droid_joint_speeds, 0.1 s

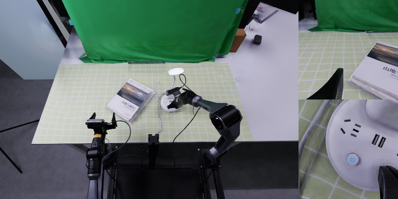R joints 33 101 -55 -4 32 8, 309 -114 44, 25 12 -96, 44 -90 0, 0. L joints 5 0 1 -13 17 14, 180 299 167, 98 2 -21, 2 -100 -1, 100. Camera -166 41 983, 48 1 -88, 2 -100 0

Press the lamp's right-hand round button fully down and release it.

[0.03, -0.36, 0.08, 0.20, -0.33, -0.15, 0.83, 0.00, 0.00, 0.00, 0.00, 0.00, 0.00, 0.00]
